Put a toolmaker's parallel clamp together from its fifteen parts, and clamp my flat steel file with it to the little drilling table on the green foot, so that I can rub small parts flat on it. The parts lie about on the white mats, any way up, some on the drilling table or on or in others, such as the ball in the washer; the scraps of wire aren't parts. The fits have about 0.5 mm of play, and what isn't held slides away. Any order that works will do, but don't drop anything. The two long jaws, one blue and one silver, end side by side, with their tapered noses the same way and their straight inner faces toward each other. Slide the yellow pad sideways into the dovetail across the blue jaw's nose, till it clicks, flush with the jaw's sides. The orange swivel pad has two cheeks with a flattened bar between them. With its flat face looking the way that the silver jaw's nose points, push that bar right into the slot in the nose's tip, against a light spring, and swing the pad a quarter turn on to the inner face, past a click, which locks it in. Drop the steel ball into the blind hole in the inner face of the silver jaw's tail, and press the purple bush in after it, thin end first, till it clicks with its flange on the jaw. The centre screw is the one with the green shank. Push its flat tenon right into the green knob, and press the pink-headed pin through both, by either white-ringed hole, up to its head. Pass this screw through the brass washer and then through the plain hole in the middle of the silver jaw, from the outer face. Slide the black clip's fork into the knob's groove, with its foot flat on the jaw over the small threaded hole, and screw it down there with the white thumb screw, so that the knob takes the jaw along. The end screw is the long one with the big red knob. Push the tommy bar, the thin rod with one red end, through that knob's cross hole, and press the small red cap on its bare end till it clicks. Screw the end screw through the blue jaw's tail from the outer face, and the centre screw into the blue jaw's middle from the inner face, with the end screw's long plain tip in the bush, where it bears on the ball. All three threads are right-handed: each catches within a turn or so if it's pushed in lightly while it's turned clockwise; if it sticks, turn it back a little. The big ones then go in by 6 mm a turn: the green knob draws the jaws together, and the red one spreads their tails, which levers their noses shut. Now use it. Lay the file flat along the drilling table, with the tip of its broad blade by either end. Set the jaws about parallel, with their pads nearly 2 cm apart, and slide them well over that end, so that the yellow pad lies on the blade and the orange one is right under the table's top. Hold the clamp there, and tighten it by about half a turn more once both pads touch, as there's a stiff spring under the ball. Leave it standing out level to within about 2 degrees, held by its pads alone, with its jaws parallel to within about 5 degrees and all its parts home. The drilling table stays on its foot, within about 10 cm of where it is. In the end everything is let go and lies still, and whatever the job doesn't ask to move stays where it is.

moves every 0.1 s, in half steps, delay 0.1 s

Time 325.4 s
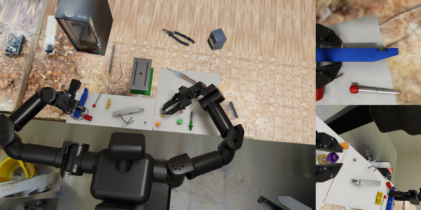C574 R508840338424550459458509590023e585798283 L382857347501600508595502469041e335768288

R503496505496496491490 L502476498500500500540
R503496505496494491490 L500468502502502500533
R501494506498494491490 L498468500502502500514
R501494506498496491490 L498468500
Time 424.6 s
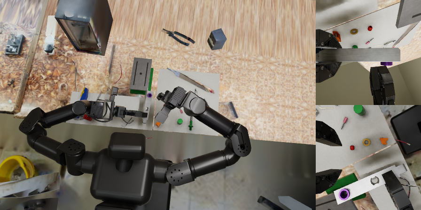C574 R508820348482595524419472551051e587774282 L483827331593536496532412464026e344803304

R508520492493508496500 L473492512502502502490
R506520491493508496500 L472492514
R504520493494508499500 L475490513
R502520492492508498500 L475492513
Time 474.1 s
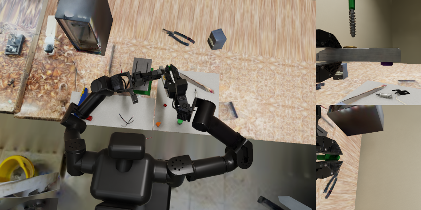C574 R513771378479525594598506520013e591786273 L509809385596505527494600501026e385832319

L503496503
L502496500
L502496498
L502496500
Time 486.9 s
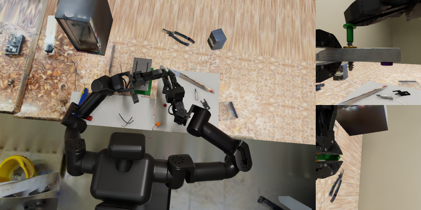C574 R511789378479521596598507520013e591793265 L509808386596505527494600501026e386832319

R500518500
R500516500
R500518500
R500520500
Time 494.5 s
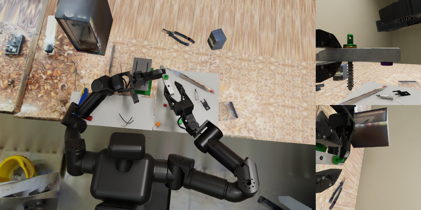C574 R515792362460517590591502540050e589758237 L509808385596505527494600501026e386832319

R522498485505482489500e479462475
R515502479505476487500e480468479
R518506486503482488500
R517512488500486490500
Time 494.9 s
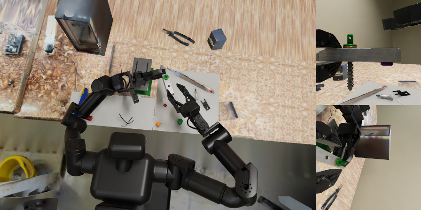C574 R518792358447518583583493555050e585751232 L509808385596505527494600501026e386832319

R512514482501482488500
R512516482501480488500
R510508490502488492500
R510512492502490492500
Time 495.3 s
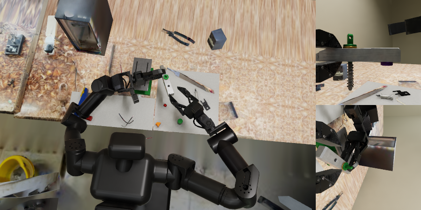C574 R519795354438522575575488565050e584749231 L509808385596505527494600501026e386832319

R507518485500486490500
R509520486498486489500
R509520486498486489500
R508512492499492494500
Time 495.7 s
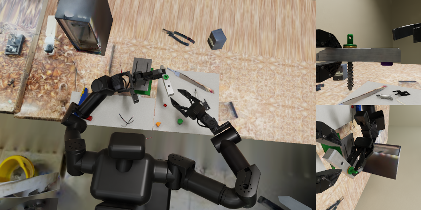C574 R520799351432527568567484573050e584750231 L509808385596505527494600501026e386832319

R506512493499492496500
R505518487497488493500
R509522488498486491500
R509522488498486491500
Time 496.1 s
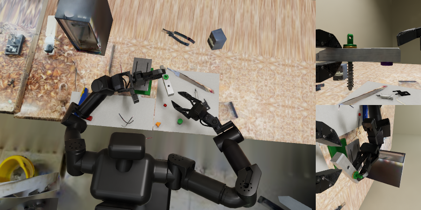C574 R522803348428531562560482578050e584750232 L509808386596505527494600501026e386832319

R507518489498488491500
R507518489498490491500
R507520489498490491500
R509522488498488491500
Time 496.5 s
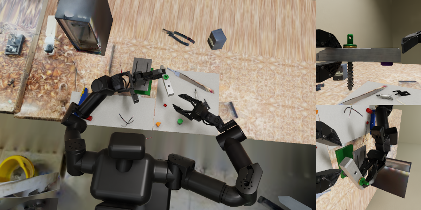C574 R523808345425537555552481583050e585751233 L509808386596505527494600501026e386832319

R509520488496488491500
R509520490495490493500
R506512493499492494500
R506514493499492494500
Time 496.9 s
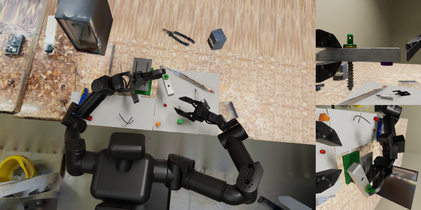C574 R525813342423543548544481588050e586752235 L509808386596505527494600501026e386832319

R509518490497490493500
R511522488495490493500
R510522490495490493500
R510520490495490493500
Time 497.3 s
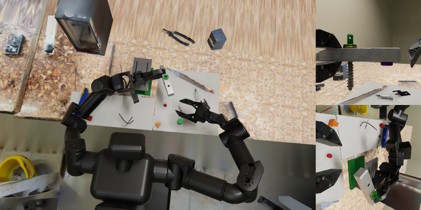C574 R526817340422548541537482591050e587753236 L509808386596505527494600501026e386832319

R508516492497492493500
R510516492497492493500
R511520488495490493500
R513520489495490493500
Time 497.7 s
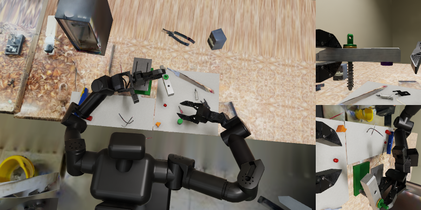C574 R528822337422553534531484594050e588754238 L509808386596505527494600501026e386832319

R512520491496490491500
R512520491496490491500
R510516492495492493500
R512518491495492493500
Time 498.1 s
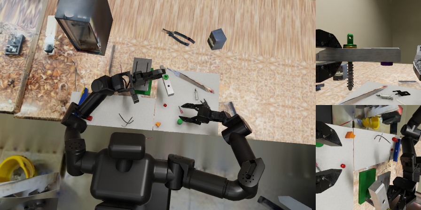C574 R531826334423558527523486596050e589756239 L509808386596505527494600501026e386832319

R514518491495490493500
R514518491495492493500
R512518492495492493500
R512516492495492495500
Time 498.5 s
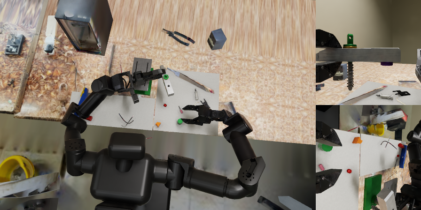C574 R533831331425563519516490598050e589757241 L509808386596505527494600501026e386832319

R510512494497494495500
R510512494497494495500
R509510496497494495500
R509510498497496495500
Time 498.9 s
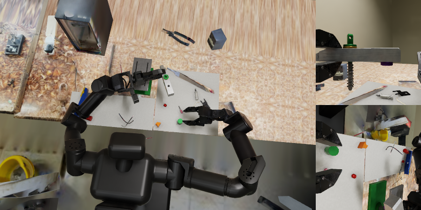C574 R535834329426566513511493599050e590759242 L509808386596505527494600501026e386832319

R509508498497496495500
R507506497
R506506499498496498500
R507506497499496496500
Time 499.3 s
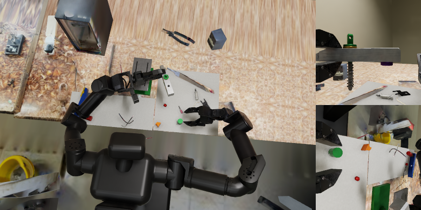C574 R537836328428568510509495599050e591760243 L509808386596505527494600501026e386832319

R504504501499496496500
R504504501
R504504501500498498500
R506504499498498498500
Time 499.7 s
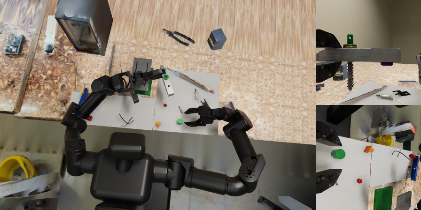C574 R538838328429570507507497600050e591761244 L509808386596505527494600501026e386832319

R504504499498496498500
R504504501
R504504499498498498500
R506504499
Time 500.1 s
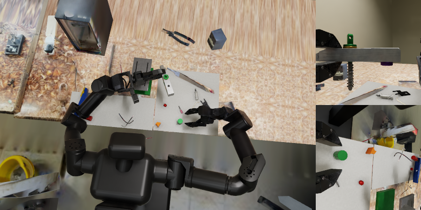C574 R539839327430571505505498600050e591762245 L509808386596505527494600501026e386832319

R506504501498496498500
R506504499
R504502501e499496506
hold
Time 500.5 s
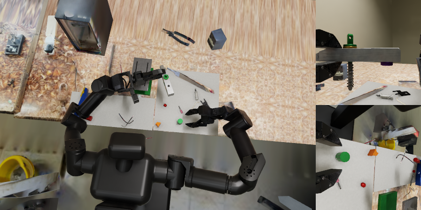C574 R540840326430572502503500600050e592763245 L509808386596505527494600501026e386832319

R503498503
R501496504
R501496504
hold
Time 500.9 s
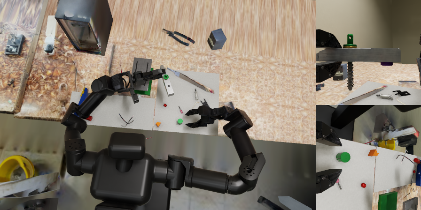C574 R540840326430572502503500600050e591763246 L509808386596505527494600501026e386832319

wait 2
R493506503500500498493
R487514501500500498493
R482516498500500500494
R482516496
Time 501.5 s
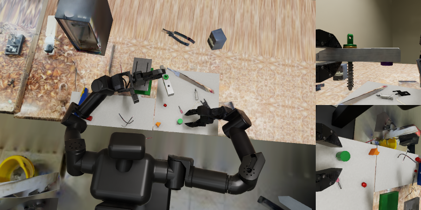C574 R539842327431573503504499600045e592763246 L509808386596505527494600501026e386832319

R489512495
R491512496
R488512497500502502500
R486512497
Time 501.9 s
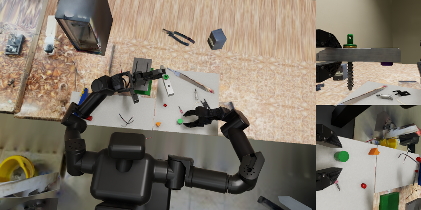C574 R537844326431572504504499600044e592764246 L509808386596505527494600501026e386832319

R489512495
R490512498
R490510498
R490508498
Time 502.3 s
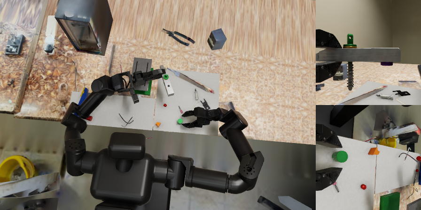C574 R535846326431572504505499600044e592765247 L509808386596505527494600501026e386832319

R492506498
R492506498
R492506500
R490506500
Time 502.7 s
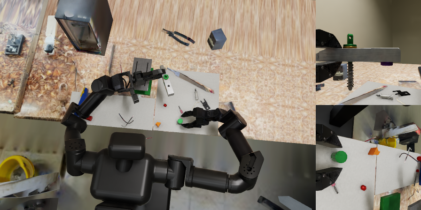C574 R534847326431572504505499600044e592766247 L509808386596505527494600501026e386832319

R490506500
R492506498
R492506500
R492506500
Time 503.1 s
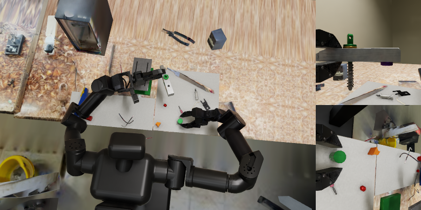C574 R533848326431572504505499600044e592767247 L509808386596505527494600501026e386832319

R490506500
R492506500
R492506498
R494502499
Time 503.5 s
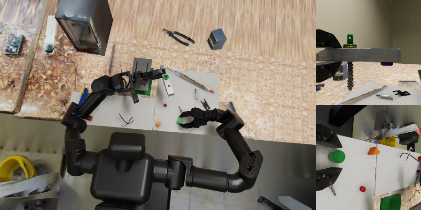C574 R532849326431572504505499600044e593768248 L509808386596505527494600501026e386832319

R496502499
hold
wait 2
R498500500500500500460
R498500498500502500460
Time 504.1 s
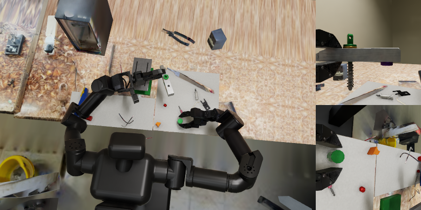C574 R531850326431572504505499600039e593768248 L509808386596505527494600501026e386832319

R498500500500500500466
R500500498500500500472
R500500500500500500472
R500500500500500500472
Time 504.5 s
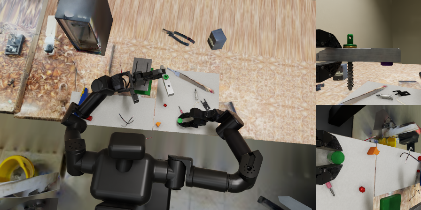C574 R531850326431572504505499600029e593767247 L509808386596505527494600501026e386832319

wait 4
R500488498
R500476500
R502468500
R500466502
R500468502
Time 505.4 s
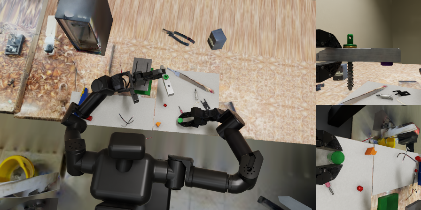C574 R531846326431572504505500600029e592765247 L509808386596505527494600501026e386832319

R500468502
R502468500
R502468502
R499468506501500496490
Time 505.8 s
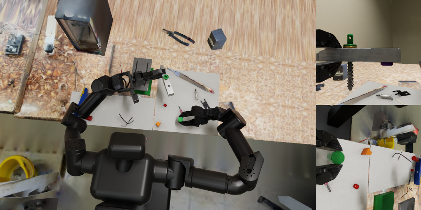C574 R531840326431572504505500600029e591761246 L509808386596505527494600501026e386832319

R496468507501500494490
R494468509502498492490
R494470509502498492490
R494468509501498494490
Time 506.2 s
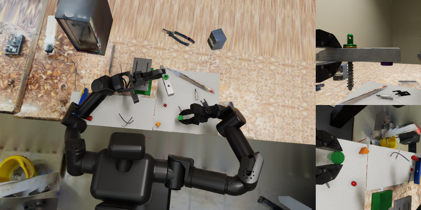C574 R531834328434575504505499600029e590758245 L509808386596505527494600501026e386832319

R494470507501498494490
R494470509502498492490
R494470509502498492490
R494470509501498494490
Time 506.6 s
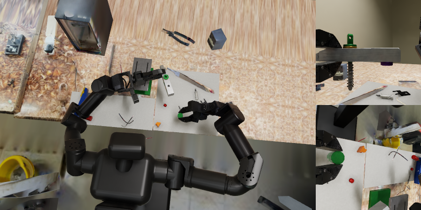C574 R530828329437578504504498600029e590757246 L509808386596505527494600501026e386832319

R494472509501498494490
R491472510501498494490
R491472510501498494490
R492474508501498494490
